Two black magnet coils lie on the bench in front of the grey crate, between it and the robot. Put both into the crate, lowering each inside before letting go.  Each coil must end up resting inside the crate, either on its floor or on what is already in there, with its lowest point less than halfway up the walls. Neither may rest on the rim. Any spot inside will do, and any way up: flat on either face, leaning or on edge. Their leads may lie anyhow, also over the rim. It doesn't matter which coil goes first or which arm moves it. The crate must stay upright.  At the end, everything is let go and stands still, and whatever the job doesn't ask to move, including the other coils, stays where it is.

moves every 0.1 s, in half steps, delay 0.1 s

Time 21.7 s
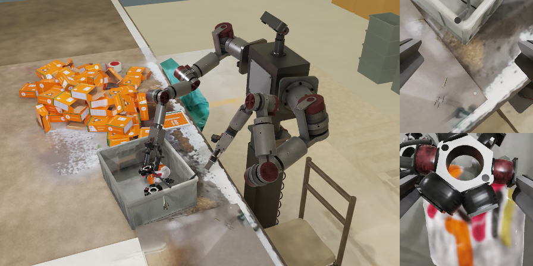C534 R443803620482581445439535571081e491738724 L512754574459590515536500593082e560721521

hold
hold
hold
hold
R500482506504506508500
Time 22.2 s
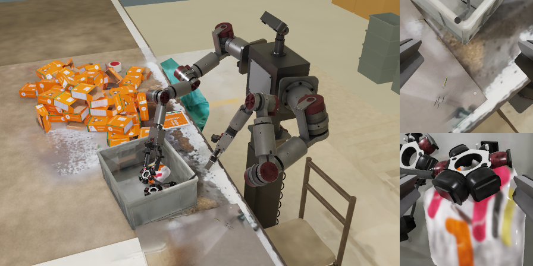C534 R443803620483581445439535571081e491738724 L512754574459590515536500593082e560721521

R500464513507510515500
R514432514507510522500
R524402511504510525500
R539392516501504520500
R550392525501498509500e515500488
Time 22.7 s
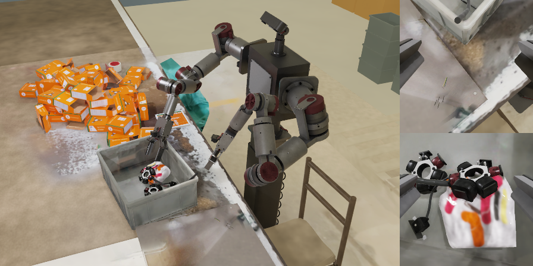C534 R446786623466579450442524578081e493740724 L512754574459590515536500593082e560721521

R549406552500494496500e504498500
R546418572497494486500
R535434585496494482500
R527442589496492482500
R519458575495494485500
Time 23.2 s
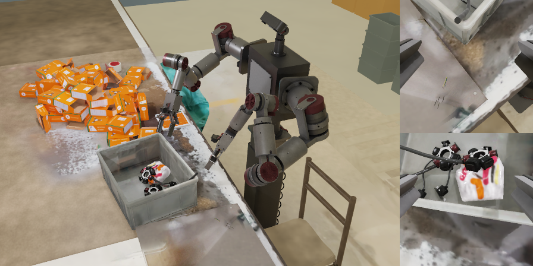C534 R459764640475581447440530574081e491740726 L512754574459590515536500593082e560721521

R515472557496496488500e495504513
R509488529498498493500e504504500
R504498506
hold
hold
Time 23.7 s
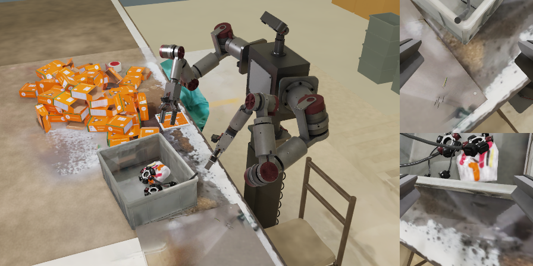C534 R462758650483581445440536571081e489740729 L512754574459590515536500593082e560721521

hold
hold
hold
hold
hold
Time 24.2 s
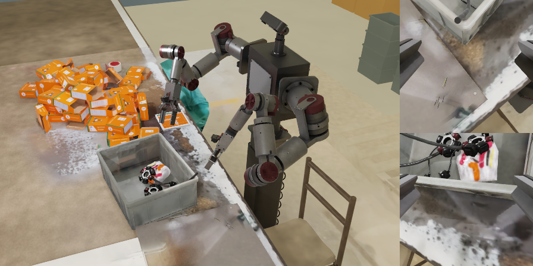C534 R462759650483581445440536571081e489740729 L512754574459590515536500593082e560721521

hold
hold
hold
hold
hold
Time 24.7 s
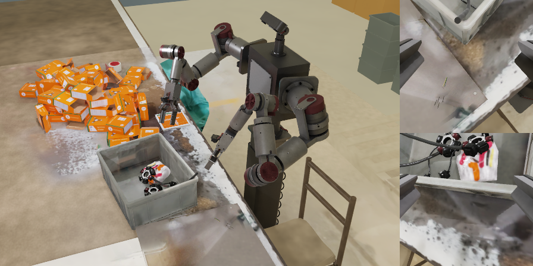C534 R462759650483581445440536571081e489740729 L512754574459590515536500593082e560721521

done
